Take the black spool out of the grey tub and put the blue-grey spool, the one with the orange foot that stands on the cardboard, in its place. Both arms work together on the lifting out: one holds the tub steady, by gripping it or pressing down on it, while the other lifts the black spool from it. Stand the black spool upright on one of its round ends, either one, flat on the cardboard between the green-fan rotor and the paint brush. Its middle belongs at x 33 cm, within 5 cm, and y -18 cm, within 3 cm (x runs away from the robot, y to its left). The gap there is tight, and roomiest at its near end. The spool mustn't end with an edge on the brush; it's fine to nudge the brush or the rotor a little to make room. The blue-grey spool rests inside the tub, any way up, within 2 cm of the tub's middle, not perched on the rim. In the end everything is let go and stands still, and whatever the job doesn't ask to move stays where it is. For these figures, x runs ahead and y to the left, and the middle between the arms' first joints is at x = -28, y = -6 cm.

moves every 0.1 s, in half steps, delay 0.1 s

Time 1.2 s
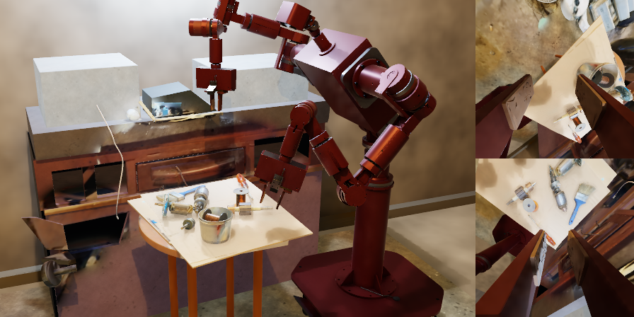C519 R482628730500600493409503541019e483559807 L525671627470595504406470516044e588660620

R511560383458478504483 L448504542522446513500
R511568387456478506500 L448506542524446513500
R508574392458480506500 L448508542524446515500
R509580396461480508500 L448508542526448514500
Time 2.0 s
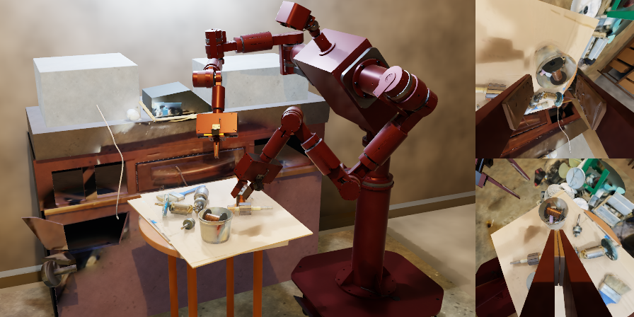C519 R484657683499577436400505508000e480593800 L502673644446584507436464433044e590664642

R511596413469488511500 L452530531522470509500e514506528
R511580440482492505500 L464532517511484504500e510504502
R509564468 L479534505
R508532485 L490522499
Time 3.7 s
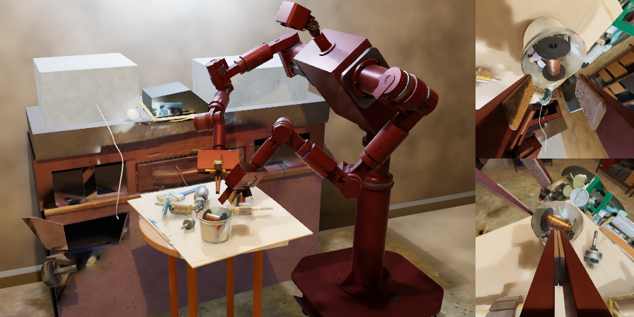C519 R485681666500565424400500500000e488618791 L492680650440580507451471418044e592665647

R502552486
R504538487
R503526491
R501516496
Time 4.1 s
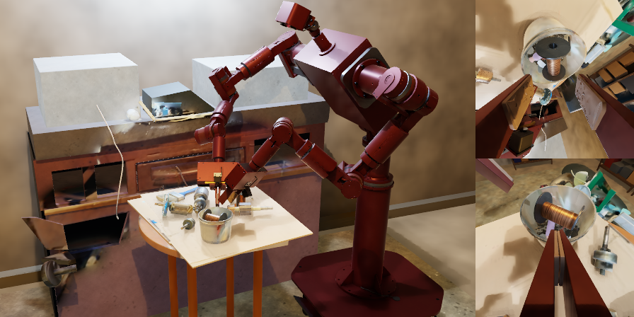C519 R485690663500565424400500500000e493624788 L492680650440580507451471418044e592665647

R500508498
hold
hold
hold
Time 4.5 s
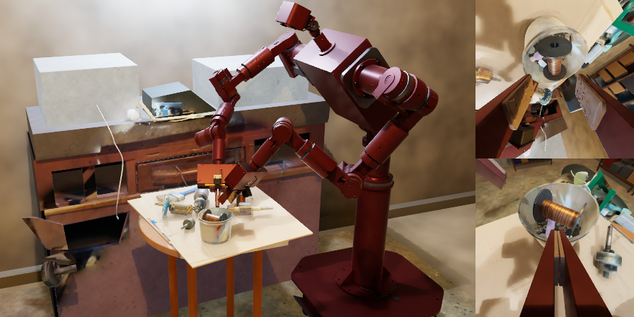C519 R485691662500564423400500501000e494626787 L492680650440580507451471418044e592665647

L496508501
L490516499
L482534499500498498500
L473548498498496498500
L469550498
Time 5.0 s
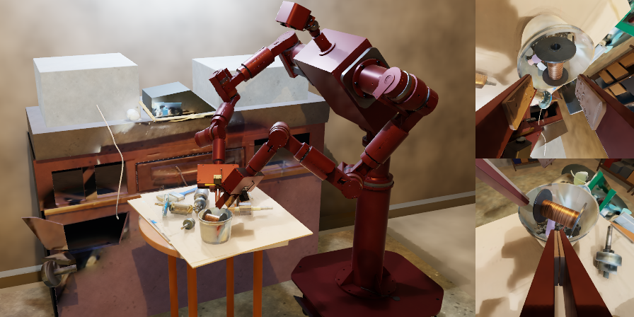C519 R485691662500564423400500501000e494626787 L489685650441580506452471418044e592665647

L469550498500498498500
L476542500
L480530501
L486518500
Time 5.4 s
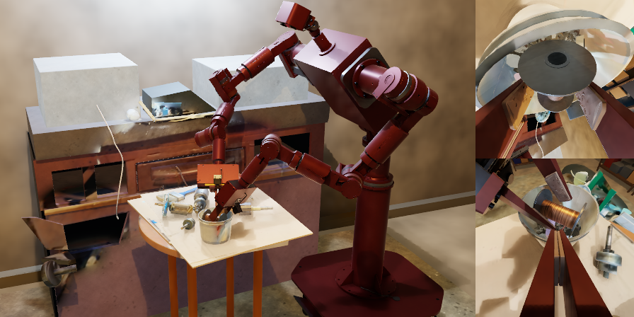C519 R485691662500564423400500501000e494626787 L484695650442581505452471417044e592665647

L492510501
L496504501
hold
L502502500500500500460
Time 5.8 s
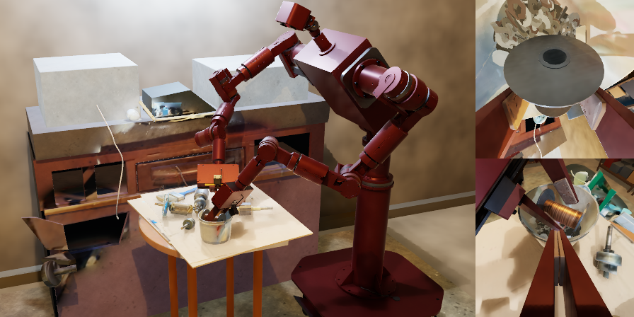C519 R485691662500564423400500501000e494626787 L481696649441581505453471417044e591665647

L502502500500500500460
L500500500500500500474
L500500500498500500473
L500500500498500500473
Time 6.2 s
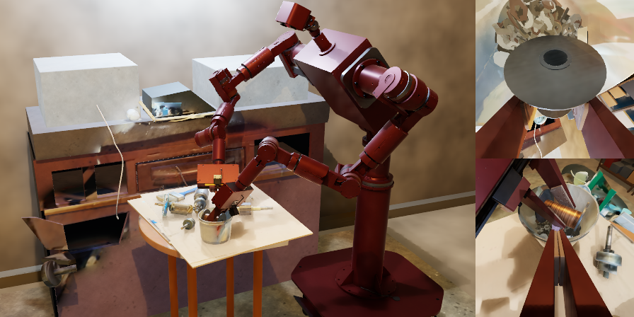C519 R485691662500564423400500501000e494626787 L481696649441581505453471417027e591665647

hold
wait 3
L500492500
L500486500
L500468500
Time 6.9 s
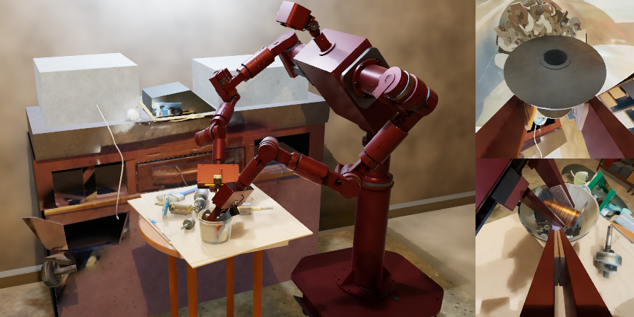C519 R485691662500564423400500501000e494626787 L482696649442581504453471417027e591664647

L500452500
L498444500
L498444500
L498444500
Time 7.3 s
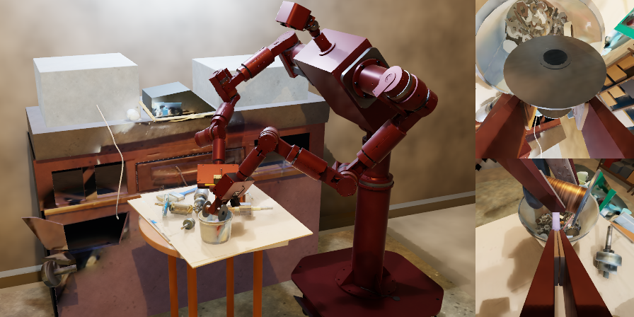C519 R485691662500564423400500501000e494625787 L482687649442581504453471417027e587663647

L498446500
R501482508 L498454502
R500466516 L498462502
R496430525 L488472516490516503490
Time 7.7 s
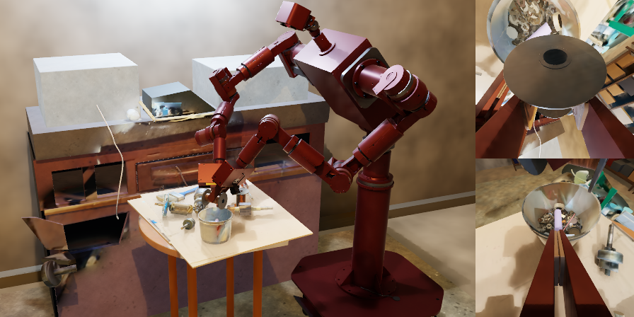C519 R486690664500565424400501501000e492623788 L482677649442581504453470417027e583660646

R495398533502496502500 L480478531479534507490
R491376536503494504500 L471484547465552509490
R491370538505494503500 L464490558455562513490e478482447
R490368542507492503500 L462496560454564515490e477478439
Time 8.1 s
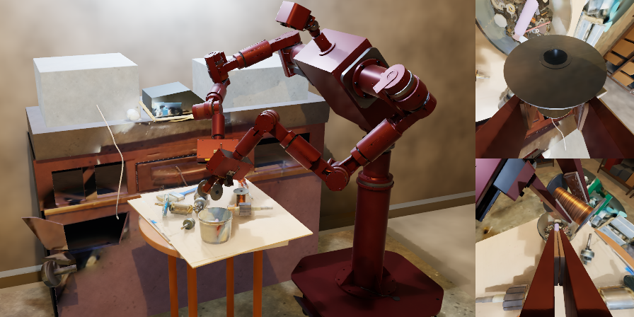C519 R485668670502566425400501498000e483608796 L478673658439579506433453442027e579658643

R491368546506492501500 L464500556452564515490
R488370552504494501500 L464502558452562515490
R488372558504494501500 L462506560450562516490
R484380569506492501500 L462510560450562516490e465464469
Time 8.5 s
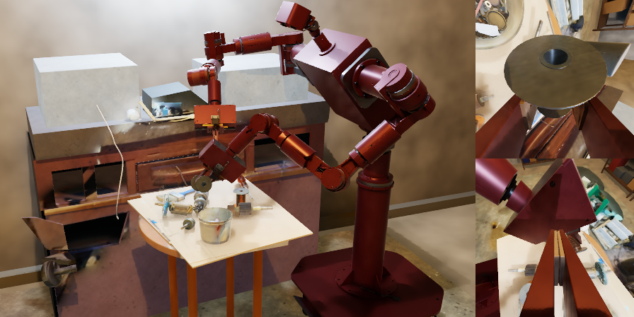C519 R484641680505569428400500493000e478590805 L470673671434574509425434499027e574653635

R483384577506490501500 L462512560450560516490e463460471
R479396590506492501500 L462518558446560518490
R476406599506494501500 L463520562446560520490
R472428611 L462524560446556518490
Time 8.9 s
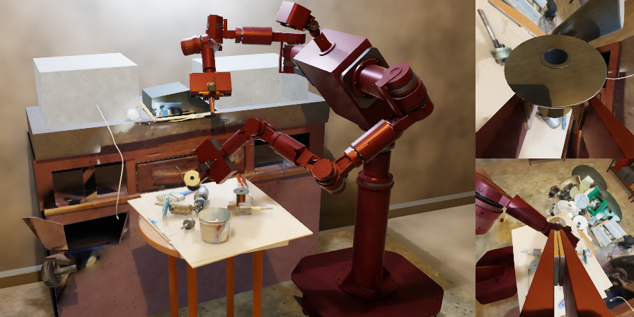C519 R480618698510573432401500486000e477578818 L462677684429570512447437556027e567646632

R469442620 L462526560446556518490
R466468626 L463530562446556520490
R467486628 L463536562444554520490
R474498597 L465538562444552520490e468460543
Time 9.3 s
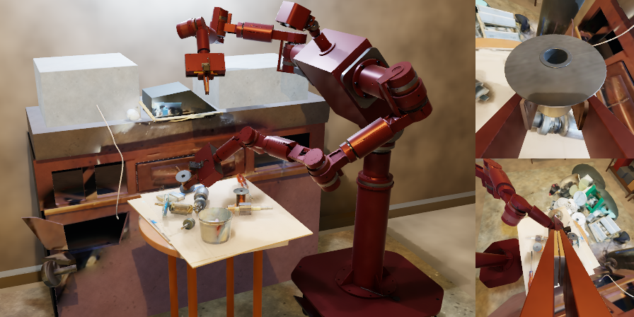C519 R474607723510573432401499485000e479573838 L454684696426565515486464592027e561639636

R481500563 L464536560446550520490e473462552
R492500529 L474526542460536516490
R497500509 L484516531477522509490
L492508515488510504490
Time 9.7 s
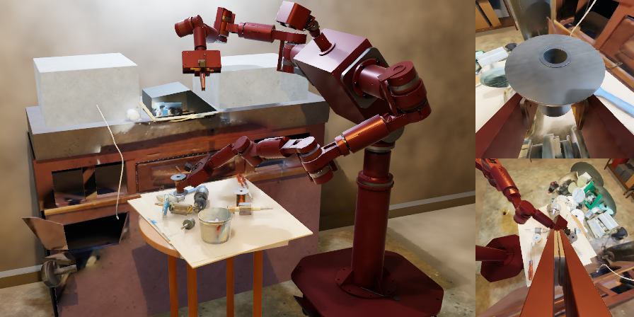C519 R470607735509573432401500486000e482574849 L448691706423561517519497598027e557633645

L499500504
hold
hold
hold
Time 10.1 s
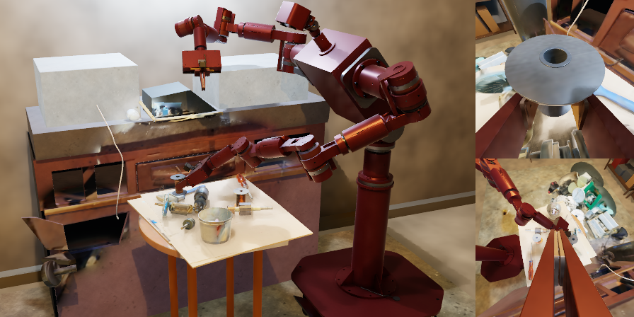C519 R470607735510573432401500486000e482574849 L448691708422561517521500598027e557633648

hold
L500516502500500502490
L503532504
L504548501502502502490
L503554504
L502548502
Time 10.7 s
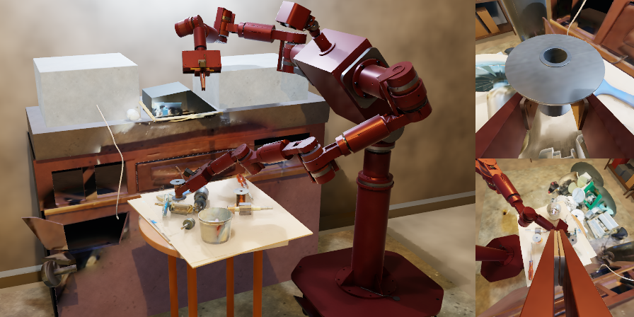C519 R471607735510573432401500486000e482574849 L447698707421559518522500598027e559636651

L503534506
L503520504
L502510502
L500504502e494492499
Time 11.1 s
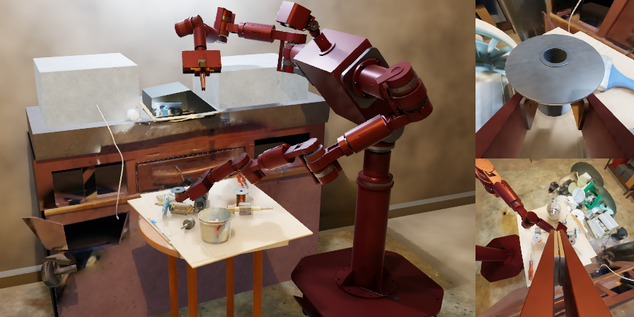C519 R471607735510573432401500486000e482574849 L447704707421559518522500598027e561638655

Le491490497
L500500502498500500531
L500500498500500500531
L500500500500500500519
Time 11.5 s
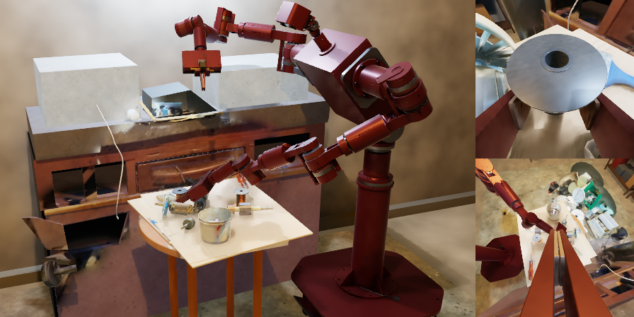C519 R471607735510573432401500486000e482574849 L448705708422559518522500598048e560637656

hold
hold
hold
hold
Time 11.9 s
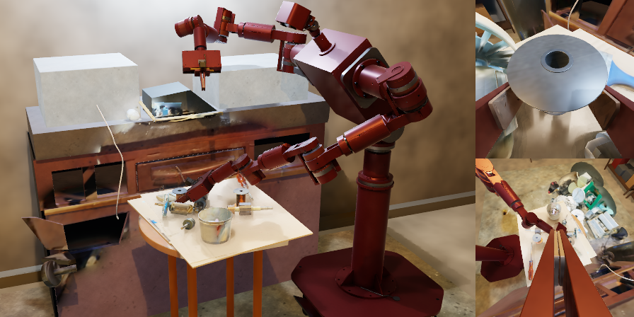C519 R471607735510573432401500486000e482574849 L448705708422559518522500597057e560637655

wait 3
L508496499
L514490498
L527478490
L539470488
L552460484500500498506
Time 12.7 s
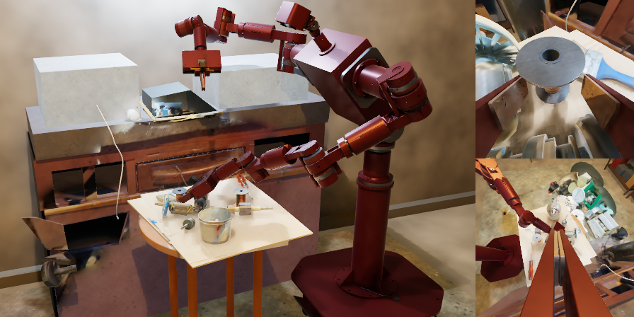C519 R471607735510573432401500486000e482574849 L453702708422560518522500597057e560637647

L562452485497500496506
L577442489491504481509
L589434497487510466507e458426450
L595436502486512458505e455414468
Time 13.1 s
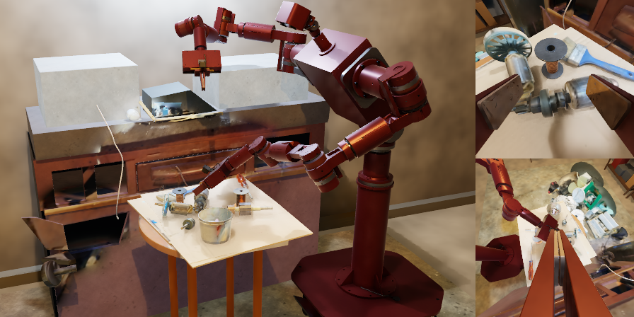C519 R471607735510573432401500486000e482574849 L468691706429568517525502597069e557633633

L601444499483512456500
L609460502485512456500
L614472505485516454500
L610494506485516454500
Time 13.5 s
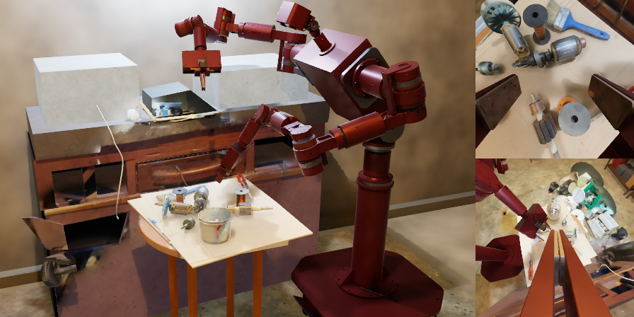C519 R471607735510573432401500486000e482574849 L491682706457589514536503593073e550619630

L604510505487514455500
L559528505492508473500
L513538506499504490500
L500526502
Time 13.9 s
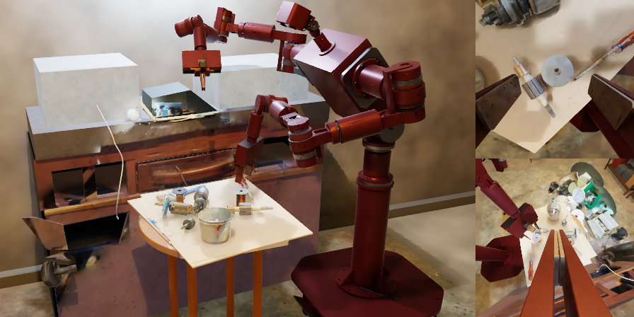C519 R471607735510573432401500486000e482574849 L506684707481598509544500590073e548614634

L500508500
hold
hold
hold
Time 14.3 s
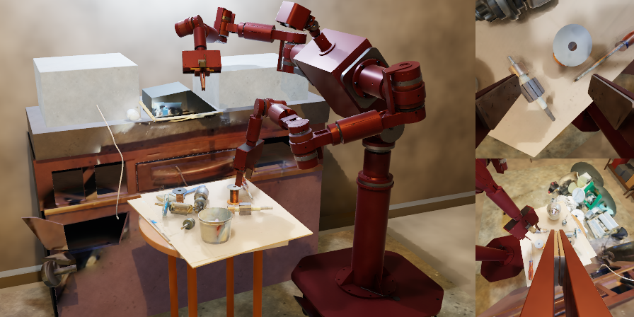C519 R471607735510573432401500486000e482574849 L506687707482598509544500590073e548616635

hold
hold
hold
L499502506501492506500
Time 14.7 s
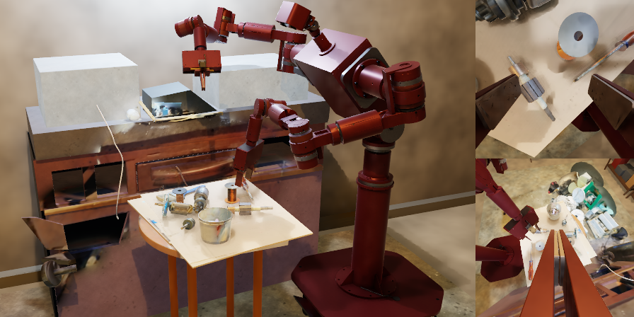C519 R471607735510573432401500486000e482574849 L506687707482598509544500590073e548616635

L498504510502484512500
L493512521506468525500
L491518532509454535500
L489524532509458535500
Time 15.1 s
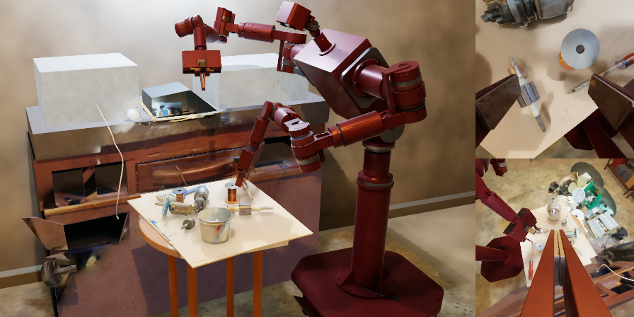C519 R471607735510573432401500486000e482574849 L505688710467594507526501597073e550620637

L486528528507462531500
L484532517502480516500
L483536507
L484528500
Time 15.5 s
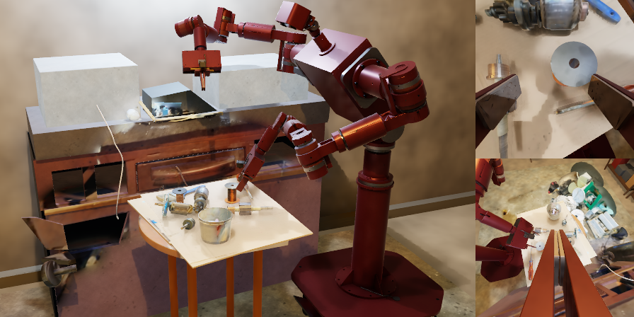C519 R471607735510573432401500486000e482574849 L502695715450587502505500600073e553628643

L490518501
L500500500500500500500
L500500500
L507514491
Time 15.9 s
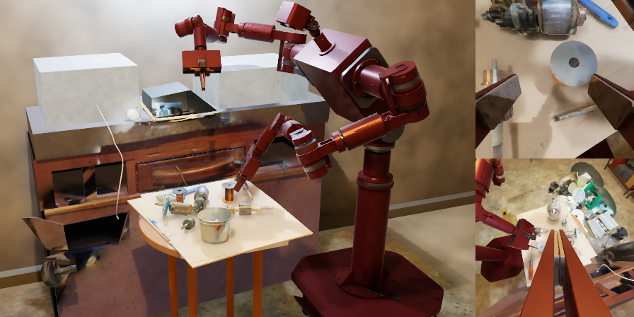C519 R471607735510573432401500486000e482574849 L500695716449586503505499600073e553628644

L505500495
hold
hold
hold
